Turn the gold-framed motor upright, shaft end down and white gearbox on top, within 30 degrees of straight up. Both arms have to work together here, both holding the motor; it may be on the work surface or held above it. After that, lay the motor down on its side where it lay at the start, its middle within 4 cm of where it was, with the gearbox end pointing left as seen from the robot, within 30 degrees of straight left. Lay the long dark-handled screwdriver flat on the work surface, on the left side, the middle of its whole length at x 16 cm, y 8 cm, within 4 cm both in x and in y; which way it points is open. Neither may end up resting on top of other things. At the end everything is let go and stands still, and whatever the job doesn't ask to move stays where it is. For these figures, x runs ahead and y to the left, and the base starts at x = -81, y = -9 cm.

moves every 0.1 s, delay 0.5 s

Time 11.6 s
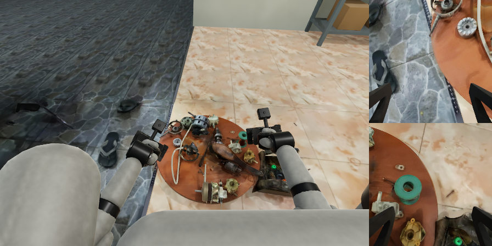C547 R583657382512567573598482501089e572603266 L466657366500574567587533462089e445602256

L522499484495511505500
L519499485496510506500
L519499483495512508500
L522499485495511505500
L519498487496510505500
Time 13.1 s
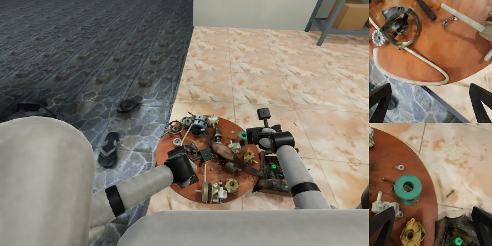C547 R583657382512567573598482501089e572603266 L500659339508590543537537415089e438589269

L521506487496510506500
L518503491498508504500
L514504493498507504500
L511505492497506504500
L510503494498505504500
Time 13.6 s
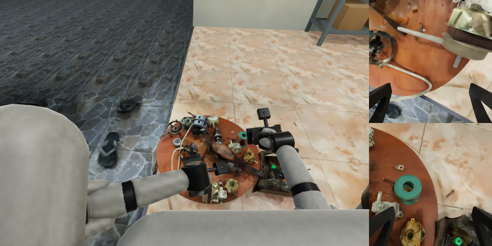C547 R583657382512567573598482501089e572603266 L510664330507594534516533407089e443587276

L508502496499504503500
L506502497499503502500
L504502497499503502500
L504503497499503502500
L505503496499503502500
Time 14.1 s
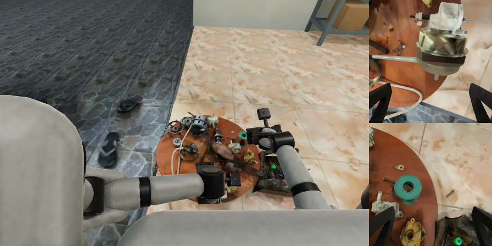C547 R583657382512567573598482501089e572603266 L519666325505596528501528404089e450585282

L506502496499503502500
L504501498
hold
L498501501
L498501501
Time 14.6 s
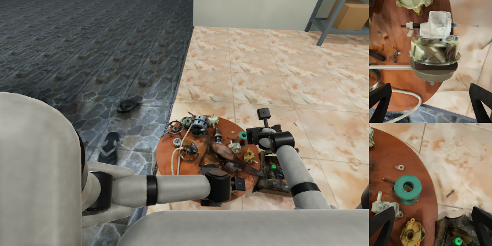C547 R583657382512567573598482501089e572603266 L522667322503596527494527404089e453584284

L498501501
hold
hold
hold
hold
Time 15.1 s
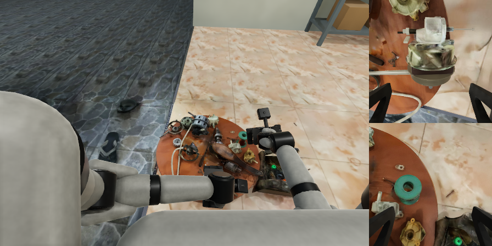C547 R583657382512567573598482501089e572603266 L523667322503597526492526404089e454584285

L500505501
L499510502
L500519504500501500500
L502526506500502499500
L503528506
L504526507
L506521506
L506516505
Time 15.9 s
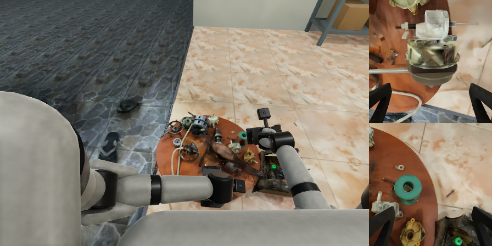C547 R583657382512567573598482501089e572603266 L522670323501597526491526404089e455585285

Re494502499 L505510504
Re494502499 L504506503
L504503502501500499460
L504500502501500498460
L503500500500500498460
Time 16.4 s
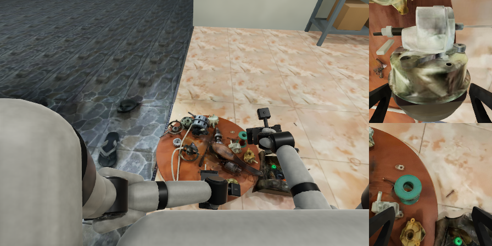C547 R583657382512567573598482501089e572603266 L521683325501597525490525404089e460589283

L503500501500500498460
L503500501500500499460
L502494501
L500489501
R500499499500498502500 L499475500
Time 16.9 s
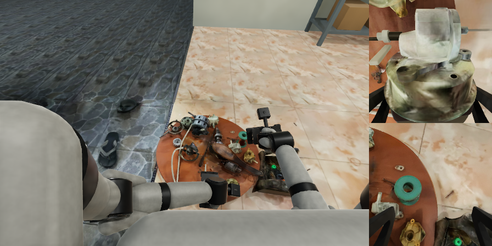C547 R583656383512567573598482501089e571603266 L522686326501597525490525404084e462590283

R498499497500497504500 L500462505
R499500497500498503500 L504467510503501498490
R498500493501494506500 L505469514502500495490
R493499489501490510500 L504469510498498492490
R496498486501488512500 L506473513495497488490
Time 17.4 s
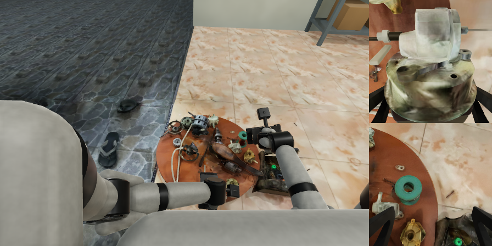C547 R582656382511567573598482501089e571603265 L520685324501597523490523403084e460589283

R494498486501488513500 L509479519495496484490
R493497486502487513500 L509483518494496483490
R492498486502487513500 L510486512492496483490
R493498486501487513500 L512487509491497482490
R493498486501487514500 L514485511492497482490
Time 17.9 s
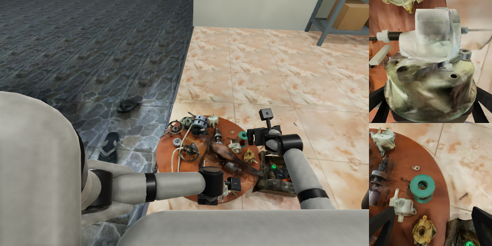C547 R579655380493567574599496513089e575604261 L520672324507598519494519402084e452584285

R493497487501487514500 L514484513493496482490
R495500485501488513500 L514483514493496481490
R494501485501488513500 L513484512492497481490
R494500485501488514500 L512486511492497482490
R494499486501488514500 L512485512492496482490
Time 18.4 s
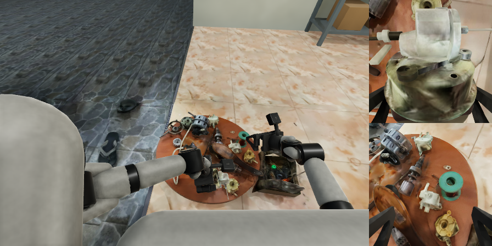C547 R574653373460558571591519536089e582603255 L522668331532595506506505400084e445583282

R495497487501488513500 L514483512492496481490
R495494489502487513500 L516481513493497481490
R494494489502487513500 L518479513493497481490
R492496489501487514500 L518478514493497480490
R490496488501487514500 L518478515493497480490
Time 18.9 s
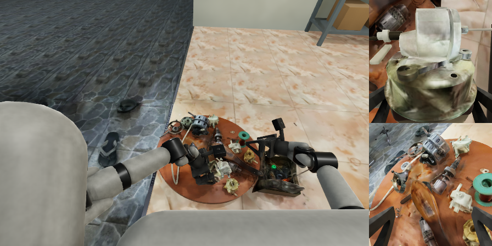C547 R569652366434544561575538554089e587601253 L525664335555583497512488401084e442585280

R489495490502488514500 L517478514493496480490
R485493491502487515500 L517477514493496479490
R480494494501487514500 L517476514493497480490
R479494497502489512500 L516477513495497482490
R483494500502492509500 L515477512498498485490
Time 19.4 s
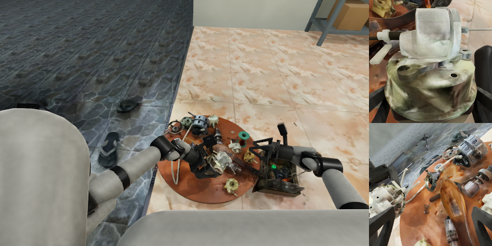C547 R566650358412522542547553571089e588598259 L527661340578562490515466407084e445589278

R486495500501494507500e497480530 L514478510498499487490
R489496500501495506500e507490518 L512479510498499488490
R494496501501495504500 L510480511499499489490
R500499501502496503500 L510482511500499490490
R497504497500496503500 L508486509499499491490
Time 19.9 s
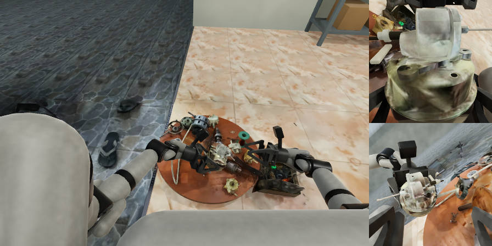C547 R559648354403499523518558579089e585595271 L530658344592539490512450414084e451593278

R494504497500496504500 L506486509499499491490
R495502498500496503500e508515497 L507484509499499490490
R500502500501497502500 L508484508501500491490
R501504499 L507486507501501494490
R502506498 L507485505502501495490
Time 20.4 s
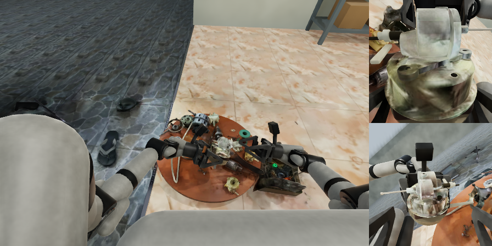C546 R552642355402489513504558581089e586590279 L532651348596526491508443418084e452594279

R504502501e501503498 L507483506502501496490
R503500502e501504497 L506482506503501496490
R502501501 L506482507503501496490
R500503498 L505485506503500496490
R501503499e500505497 L503491504502500498490
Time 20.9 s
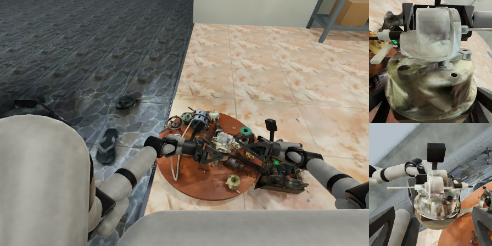C546 R549636356402484508497558581089e589586281 L532645351598520492506439421084e452593281

R503500502e501506496 L502498501
R502500502e500506496
hold
R497503498
R499502500
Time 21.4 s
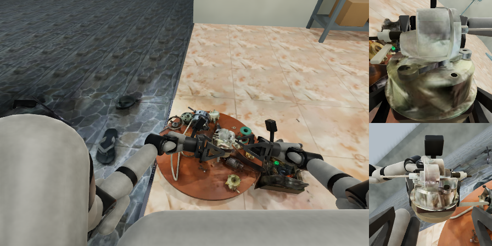C546 R549636356402484508497558581089e589585282 L534641352598517492504441420084e452592281

R501502500e500505497
R501500502e500506496
hold
R498503498
R499502499
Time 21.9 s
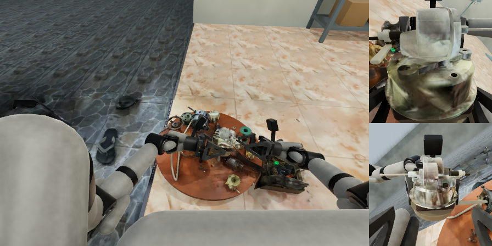C546 R550636356402484509498558581089e589585282 L534640353598517492504441419084e452592281

R501502500e500505497
R502499502e500506496
hold
R499503498
R500503500
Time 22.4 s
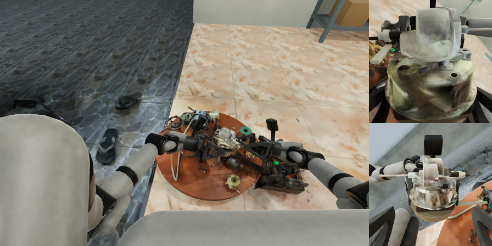C546 R550636356402484508498558581089e589585282 L534640352598517492504441419084e452592281

R502500502e500505497
R501499502e500506496
hold
R499504498
R499502499
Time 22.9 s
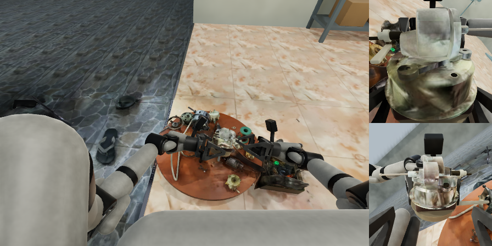C546 R550636356402484508498558581089e589585282 L534640352598517492504441419084e452592281

R501502500e500505497
R501500502e500506496
R501500501e500506496
hold
R499503498
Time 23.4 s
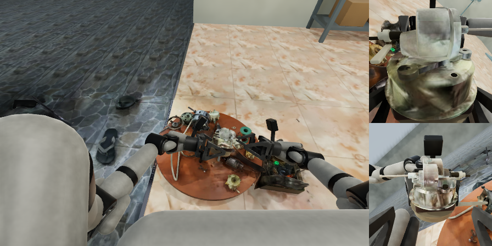C546 R550636356402484509498558581089e589585282 L534640352598517492504441419084e452592281

R500503499
R501502500e500505497
R502499502e500506497
hold
R499503499
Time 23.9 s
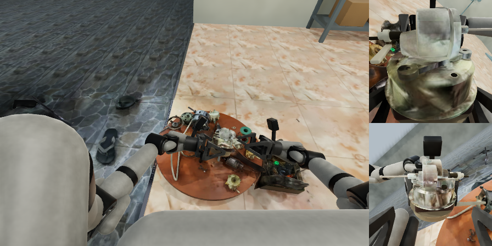C546 R550635356402484509498558582089e589585282 L534640352598517492504441419084e452592281

R499502500
Re500505497
R501499502e500506496
Re500507496
Re500506496
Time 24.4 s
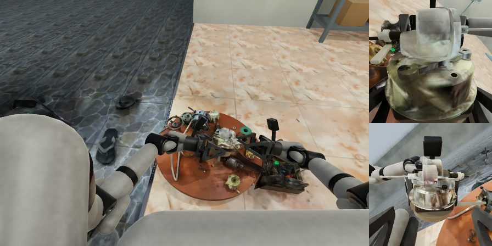C546 R550635356402484509498558582089e589585282 L534640352598517492504441419084e452592281

R499503499e500506496
R500503499e500506496
R500502499
hold
Re500505497
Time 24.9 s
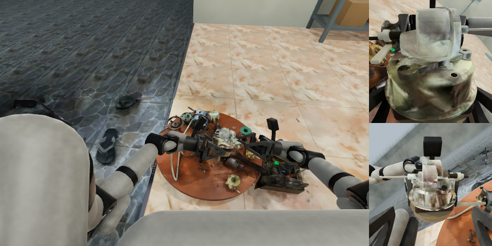C546 R551635357402484509498558582089e589585282 L534640352598517492504441419084e452592281

R502500502e500505497
Re500505497
hold
R499503499
R499502499
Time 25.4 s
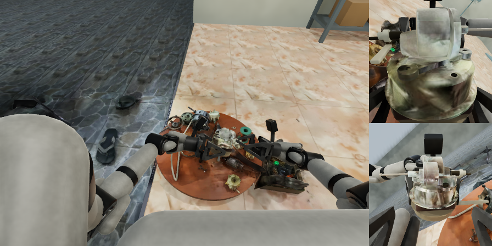C546 R550636356402484508498558581089e589585282 L534640352598517492504441419084e452592281

Re500505497
R502500502e500506496
Re500506496
hold
R498503498
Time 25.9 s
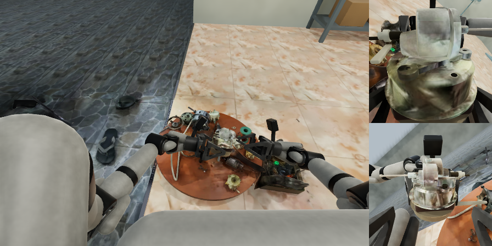C546 R550636356402484509498558581089e589585282 L534640352598517492504441419084e452592281

hold
R501502500e500505497
R502500501e500505497
R501500501
R499503499
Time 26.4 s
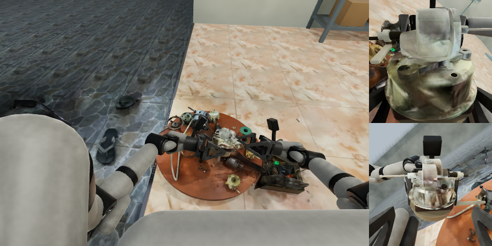C546 R550636356402485509498558582089e589585282 L534640352598517492504441419084e452592281

R499502500e500505497
R502499502e500506496
hold
R499502499
R499502500
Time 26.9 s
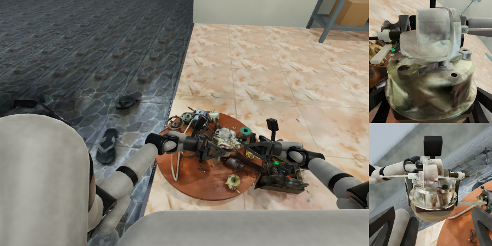C546 R550636356402484509498558581089e589585282 L534640352598517492504441419084e452592281

R501502500e500505497
R501500502e500506496
hold
R499504498
R499503499
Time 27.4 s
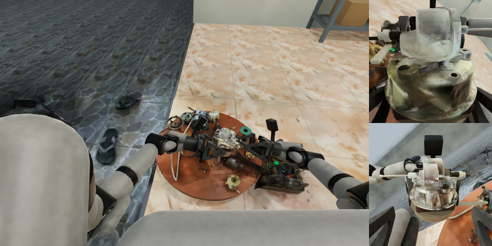C546 R550636356402484509498558581089e589585282 L534640352598517492504441419084e452592281

R501502500e500505497
R502499502e500506496
R501499501e500506496
hold
R499503498
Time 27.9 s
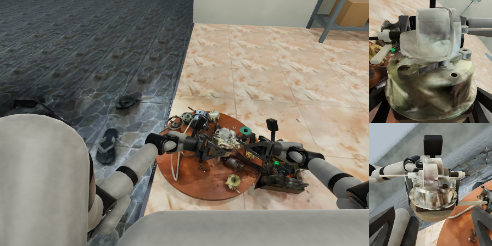C546 R550636356402484509498558581089e589585282 L534640352598517492504441419084e452592281

R494501500
R490499502
R480495505
R471493506
R470494504
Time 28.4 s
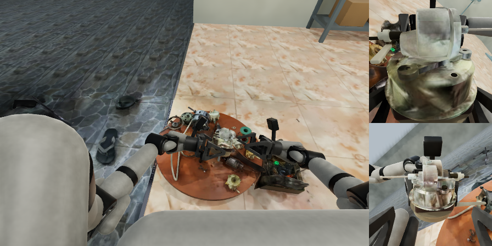C546 R550635356402484509498558582089e589585282 L534640352598517492504441419084e452592281

R474498501
R485501500
R488499501
R487498502
R489498501
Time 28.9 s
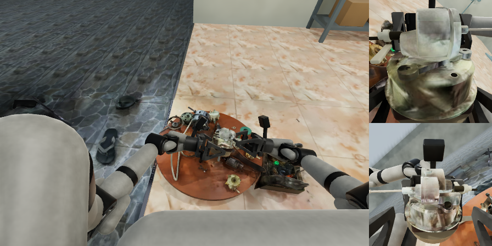C546 R541633358402484508497557582089e589586281 L534640352598517492504441419084e452592281

R493500500
R494501501
R495500500500500500460
R497500500500501500460
R498500500500500500460
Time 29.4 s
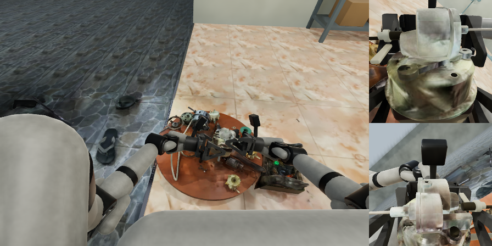C546 R534632358402484508497558582089e588587280 L534640352598517492504441419084e452592281

R498501500500500500460
R498501500500500500460
R497500500502500500490 L499501501502500499490
R498500499503500499490 L499501501504500499490
R498499498507500497490 L500501500508500497490
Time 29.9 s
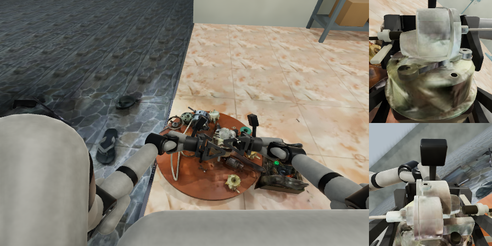C546 R532632358402484508498558582079e588587279 L534640352598516492503441419084e452592281

R498499497511500496490 L500501500511500496490
R498500495513500495490 L500502499513500495490
R498501495514500495490 L501503498514500495490
R499501495515500495490 L502502498515500495490
R499501495515501495490 L502502499515500495490
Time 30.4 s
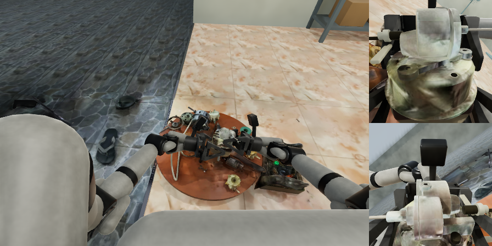C546 R532631358401485508499555584079e589587279 L534640353598515492502444417084e453593281

R500500495515501495490 L502501499515501495490
R500500495514501495490 L503500499515500494490
R500501496513500495490 L503500499514500495490
R500501496512500495490 L503500499513500495490
R500501497509501497490 L503500499509501496490
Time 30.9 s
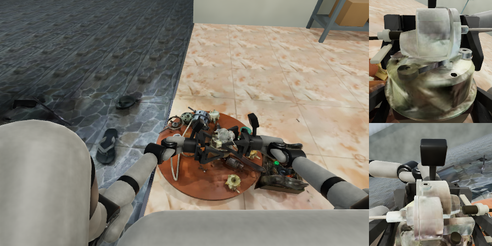C546 R531631356400492505502532595079e590588276 L534640353599509495499466406084e455596278

R501501498506501498490 L503500499506501498490
R502502499503500499490e502498501 L504500499503500499490
Re502498503 L503499499
L503500500
L502500500
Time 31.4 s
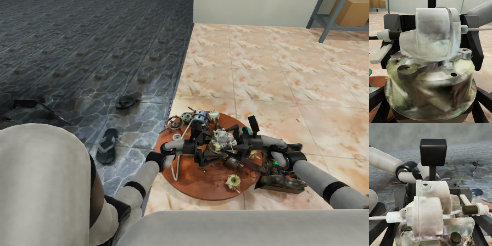C546 R530630354400499504504509599079e591589273 L533640353600502496496489401084e460598278

L503500500
L502500500
hold
hold
hold
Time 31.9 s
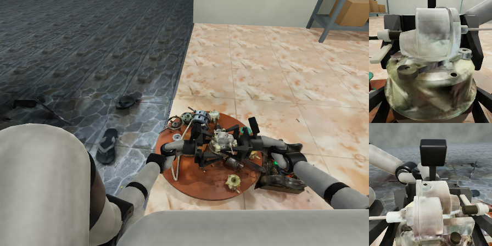C546 R530630353400499505505506600079e591589273 L534640353600501496496493400084e461598279

L501500500500500500514
L501500500500500500507
L498500500500500500506
R499498500 L491507500
R498495502 L479509500
R499496502 L468508500
R499498501501501499490 L458507500498500503500
R498500499501501497490 L454508498498500503500
R499499500501501497490 L463511496497500504500
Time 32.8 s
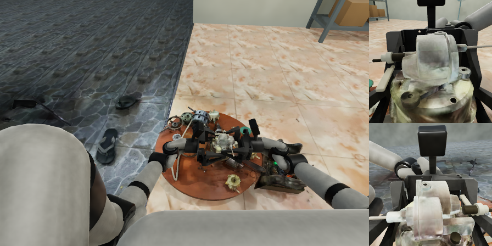C546 R531632353400501506506507600079e592589273 L536637353600499495495495400089e462598279

R499500500502501492490 L465513493495498505500e473495492
R498501500503502487490 L461511492494497506500e466493489
R499498501503502492490 L467515494495497506500
R499499501503502490490 L471516497492493509492
R497502499503503484490 L476514495489490511492
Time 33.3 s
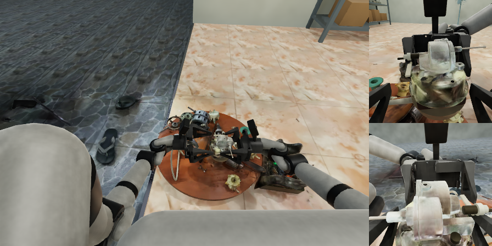C546 R530633352400503505505507600079e593588272 L523634355600497496496498400090e456597277

R496503496504502481490 L472516493488488513490
R497502497505503482490 L468521492486486515494
R499502499505504481490 L471521491486486515491
R497501498504503481490 L471519491487487514494
R496501498505502481490 L470519492487487514490
